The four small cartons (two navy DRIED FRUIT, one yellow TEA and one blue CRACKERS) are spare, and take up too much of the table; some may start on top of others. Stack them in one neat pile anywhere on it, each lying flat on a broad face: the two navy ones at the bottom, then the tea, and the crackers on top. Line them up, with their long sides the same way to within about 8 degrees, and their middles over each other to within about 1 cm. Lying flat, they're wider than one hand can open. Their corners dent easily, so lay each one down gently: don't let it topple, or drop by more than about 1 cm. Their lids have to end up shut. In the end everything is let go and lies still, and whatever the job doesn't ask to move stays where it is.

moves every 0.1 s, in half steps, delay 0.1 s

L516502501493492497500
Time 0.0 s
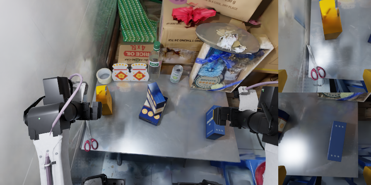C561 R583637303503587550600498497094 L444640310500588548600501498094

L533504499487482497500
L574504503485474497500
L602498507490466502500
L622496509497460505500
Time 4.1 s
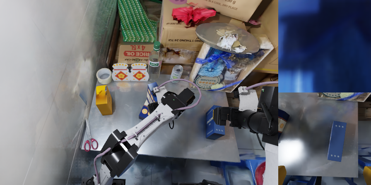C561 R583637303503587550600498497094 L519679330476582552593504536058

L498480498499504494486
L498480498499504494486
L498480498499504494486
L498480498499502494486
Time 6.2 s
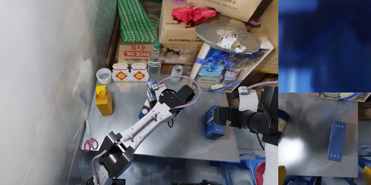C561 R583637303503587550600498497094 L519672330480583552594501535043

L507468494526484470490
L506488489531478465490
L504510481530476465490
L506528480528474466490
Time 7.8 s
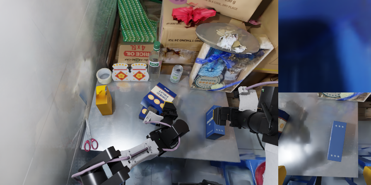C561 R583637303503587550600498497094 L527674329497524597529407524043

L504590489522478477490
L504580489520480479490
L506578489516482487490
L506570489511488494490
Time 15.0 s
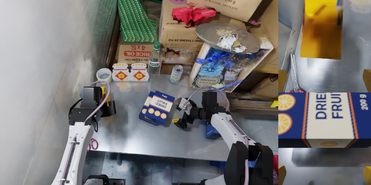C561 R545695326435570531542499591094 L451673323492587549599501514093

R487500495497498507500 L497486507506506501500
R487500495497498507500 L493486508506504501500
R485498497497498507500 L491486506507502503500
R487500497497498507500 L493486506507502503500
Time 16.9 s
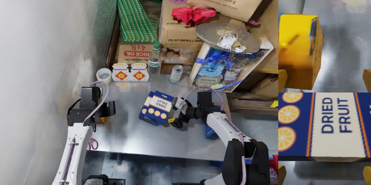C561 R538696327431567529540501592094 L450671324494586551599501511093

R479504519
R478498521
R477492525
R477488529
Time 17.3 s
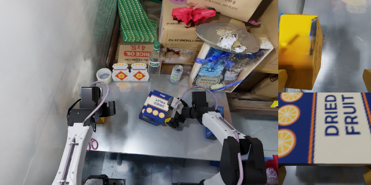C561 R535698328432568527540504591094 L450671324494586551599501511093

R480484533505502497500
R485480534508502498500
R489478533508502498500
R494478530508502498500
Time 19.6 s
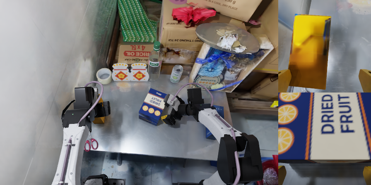C561 R533696330434570527542505591094 L444670323493585552599501512082

R592394473513496501500 L476520491500522498500
R604380470515494503500 L496550493500518498500
R610376467517490503500 L506580489496514499500
R604384472521490504500 L512592487493510497500
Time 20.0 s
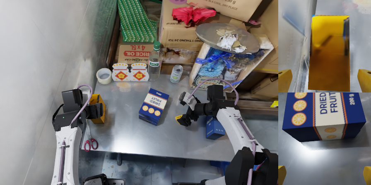C561 R549681324435571526546510588094 L438673323496584555600501506080

R597394476523488501500 L508586490493506495500
R574416481521486502500 L509570494493504495500
R555438489521488502500 L509562494491504496500
R527476494513488503500 L509552494491504496500
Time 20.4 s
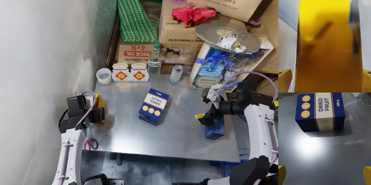C561 R567662320435570530545503589094 L438683323496583556600502504080

R511498496507492505500 L509544492491504496500
R502504498503494505500 L509536492491504496493
R501504496499496506500 L509532492491502496493
R501504496497498507500 L508530490491502496486
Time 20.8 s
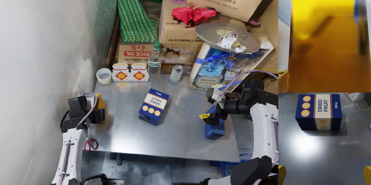C561 R568661320435569531542499591094 L438685323497583555600501504075

R502504498497498507500 L508528490491502496486
L509528492491502496486
L506528491491502498486
L504526491491502498486
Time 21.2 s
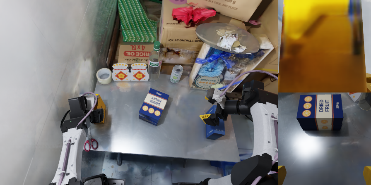C561 R568661320433568529541501591094 L438686323498584555600500503056

L504524491493502497486
L504524491493502497493
L504524491491502498493
L504524491491502498493
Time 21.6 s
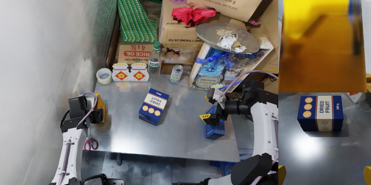C561 R568661320432567529541501591094 L438686323498584555600500503056

L504524491493502497490
L504524491493502497490
L504524491493502497490
L504524491491502498490
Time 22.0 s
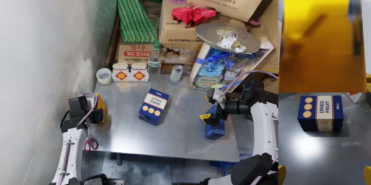C561 R568661320432567529541501591094 L438686323498583555600500503056

L504524491491500498490
L504524491491502498490
L504524491493500497490
L504524491493502497490
L504524491491500498490
L504524491491500498490
L504524491491502498490
L504524491491500498490
L504508491491500498490
L504490491491500498490
L505462493494500499490
L503436495
L513402505
L522372518511500502490
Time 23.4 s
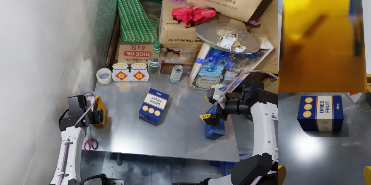C561 R568661320432567529541501591094 L440683318500589545600498503056

L543354532523494495490
L568356533530486488490
L592378520533476473490
L603388513539466463490
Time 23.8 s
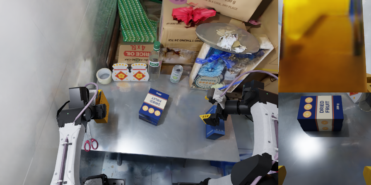C561 R568661320432567529541501591094 L448670321503587549600495503056

L604400511544460456490
L604416507543456450490
L598446498536454448490
L593464497531452444490
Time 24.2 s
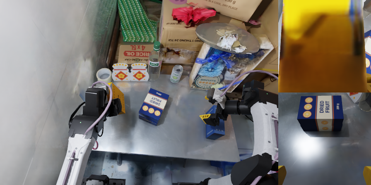C561 R568661320432567529541501591094 L470660323514573567595471512056

L587470498531450444490
L582472499533450444490
L576474501533448444490
L572478501533448444490
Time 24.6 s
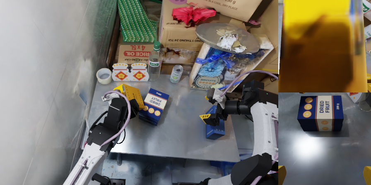C561 R568661320432567529541501591094 L489662324519558579582446520056

L568482504535448444490
L567490508533446444490
L563502507530446447490
L561504510530448447490
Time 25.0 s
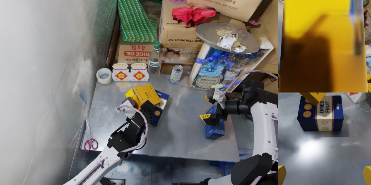C561 R568661320432567529541501591094 L504665324518542589563426522056

L559506510531448444490
L559510508533448444490
L557516507532450446490
L556516505530452449490
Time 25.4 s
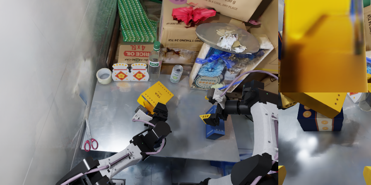C561 R568661320432567529541501591094 L519672326510524597538409519056

L550502506531454451490
L550492506529460453490
L536486505524466460490
L527490503520472467490
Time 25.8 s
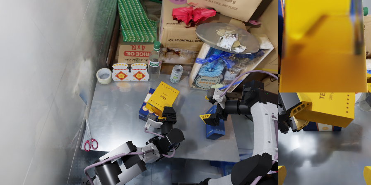C561 R568661320432568529541501591094 L530678328495508600512401508056

L516490499512480477490
L509484496509486484490
L509462496509490484490
L510462498507492486490
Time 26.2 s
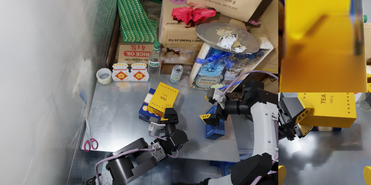C561 R568661320432568529541501591094 L530681328489505599508400506056

L512464498507494486490
L514464497507496486490
L512472498506498489490
L506480499503498493490
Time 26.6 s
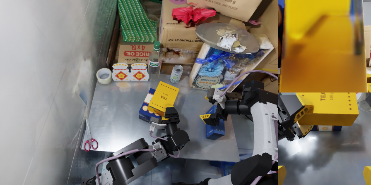C561 R568661320432568529541501591094 L532678328487504599504400504056

L502486500503498495490
L500490500
L500492500
L502496500
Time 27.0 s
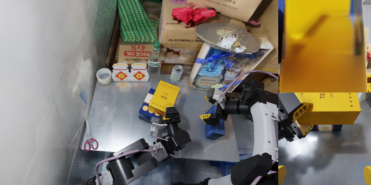C561 R568661320432568529541501591094 L532677328486503599502400503056

L502496500
L502496500
L502496500
L502496500
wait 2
L496504493500502498490
L493510485
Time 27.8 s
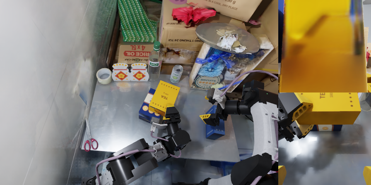C561 R568661320432568529541501591094 L532677328486503599502400503056

L489518478497500496490
L482526473
L479528476497498496490
L477526480497498495490
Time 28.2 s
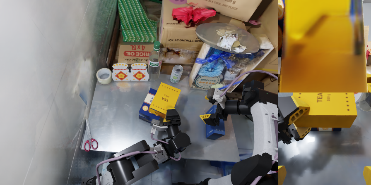C561 R568661320432568529541501591094 L532679325487503599501400503056

L481522488
L484520491
L484518493
L485520495
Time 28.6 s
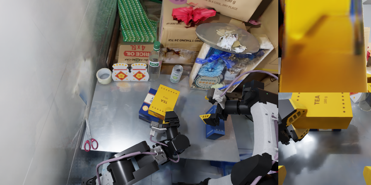C561 R568661320432568529541501591094 L532680324487504599499400504056

L485520495
L487520495
L487520495
L487520495
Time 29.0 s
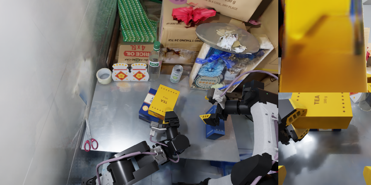C561 R568661320432568529541501591094 L532680324487504599498400504056

L487520495
L487520495
L489516496
L491512498
L496508499
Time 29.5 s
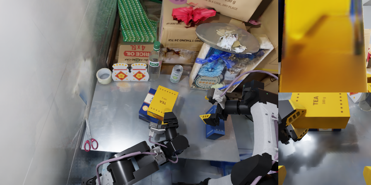C561 R568661320432568529541501591094 L530682323487504599498400504056

L498506498
L500504500
L500504500
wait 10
L498504500
L496506501
L496506501500500502533
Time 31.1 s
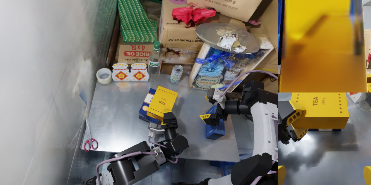C561 R568661320432568529541501591094 L530682323486505599498400504056

L498506500500500502533
L498506500499500504519
L498508500
L498508502
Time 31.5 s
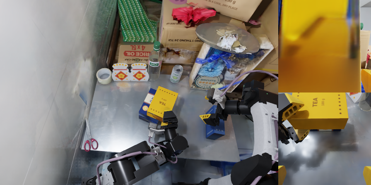C561 R568661320432568529541501591094 L530682323486504599497400504087

L498508502
L498506500
L498504500
hold
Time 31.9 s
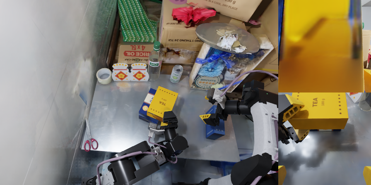C561 R568661320432568529541501591094 L529683323486504599499400504087

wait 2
L516498480500512500500
L532496459500522498500
L550490436500532498500
L562478426501538494500
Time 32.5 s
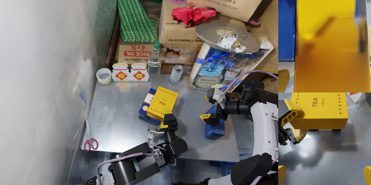C561 R568661320432568529541501591094 L532686318493506600504400506087

L549456441499528506500
L536442458498516521500
L519424472494508538500
L510408478492506549500
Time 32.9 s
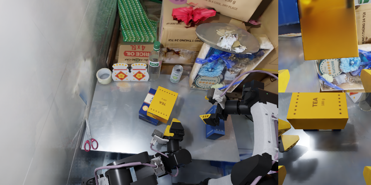C561 R568661320432568529541501591094 L537686309503513599526404511087

L498386482491506547506
L493376485489506545506
L481382488483508546500
L477386488480512543500
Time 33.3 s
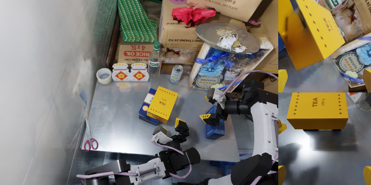C561 R568661320432568529541501591094 L533676306499523597560423520093

L470390492476514540500
L460396496469516539500
R482514504 L445402499465518538500
R465530507 L431406504461520537500
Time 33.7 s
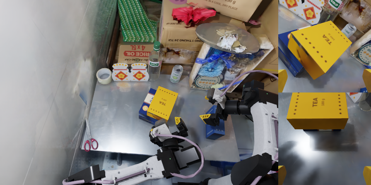C561 R568661321433568530541500591094 L523662303492542590587459526093

R436556505496500499500 L415412503454524534500
R412568500492500500500 L405418504450528533500
R403574498492504502500 L387428505448534525500
R405578497491506504500 L376436505445540522500
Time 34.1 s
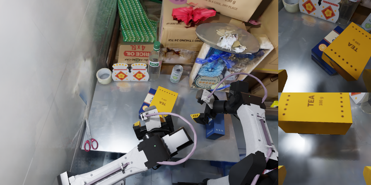C561 R557672325433567531538495592094 L503652305485564575596491527093

R419572492487508505500 L366450505448544515500
R433562493485508505500 L368458505453548508500
R461538492486508503500 L373472506461548500500
R481522488488506500500 L379476509471548496500
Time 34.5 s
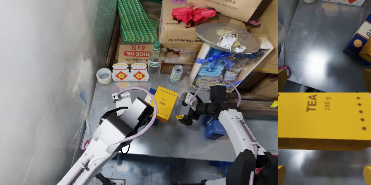C561 R546681327432567531540498592094 L475647307486583554598505518093

R491516488492504500500 L404480510482544493500
R491514488 L426480509492540491500
R491514488 L469478507500534492500
R491512488 L496476503505526495500
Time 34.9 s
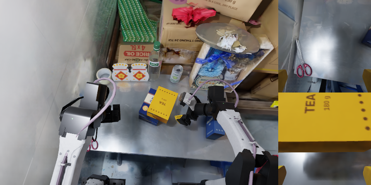C561 R546683326433568530542501591094 L457648309493589544600505505093

R494508491 L513476503509518494500
R497502495 L509476502509508494500
L505476503509502494500
R498496498 L501476504509500496500
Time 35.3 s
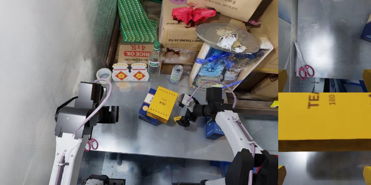C561 R545684325433568529542502591094 L458648309498590544600504498093

R500494500 L501478504509500496500
R500494500 L500484502508498498500
R500496500 L500488500
L498490502
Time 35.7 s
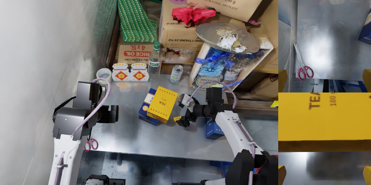C561 R545684325433568530542502591094 L458646309499589546600502497093

L498494502
hold
hold
hold
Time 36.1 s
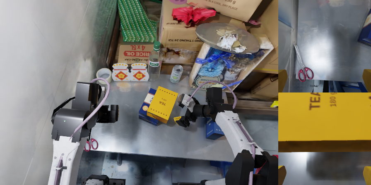C561 R545684325433568530542502591094 L459645309499588548600502497093

R491502504
R481504508
R474506512
R470508512
R470510514494502501500
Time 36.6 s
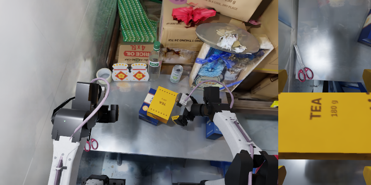C561 R541683327433567531540499591094 L459645309499588548600502498093

R469510517494504499500
R468510521492504500500
R463510526492502500500
R465508530494502501500
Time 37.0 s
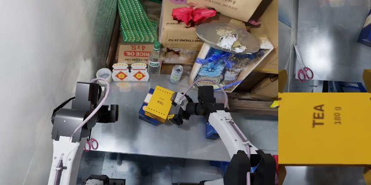C561 R535684328433568529541501591094 L459645309499588548600502498093

R468500533
R476498530
R481498528
R489500525
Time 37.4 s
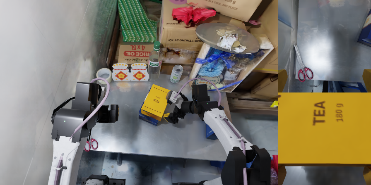C561 R532684329433568529541501591094 L459645309499588548600502498093

R492500522
R494498522
R494498520
R496498521
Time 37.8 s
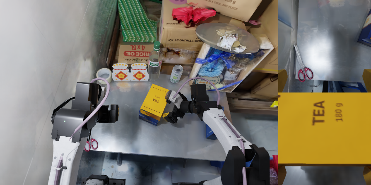C561 R531684330433568529541502591094 L459645309499588548600502498093

R496498521
R497500515
R498500509
R499500504
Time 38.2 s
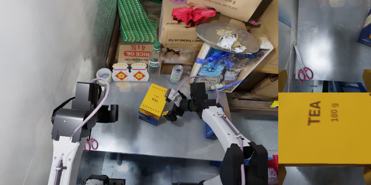C561 R530684332433568529541502591094 L459645309499588548600502498093

hold
hold
hold
R521484492
R541468483
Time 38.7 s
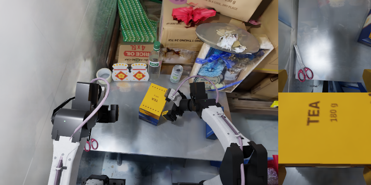C561 R530684332433568529542502591094 L459645309499588548600502498093

R579450465495514495500
R610430459494528493500
R618422457496542489500
R616432459493550485500
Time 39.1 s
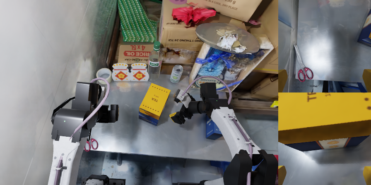C561 R542679326438573529551509586094 L459645309499588548600502498093

R610454459484558483500
R608468457478566482500
R604476460476570483500
R604480458478572482500
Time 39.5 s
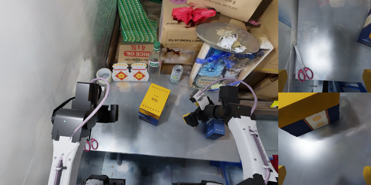C561 R561672319456582538577512563094 L459645309499588548600502498093

R602484458478574484500
R601488456478574484500
R599492457478576484500
R599494457480576482500
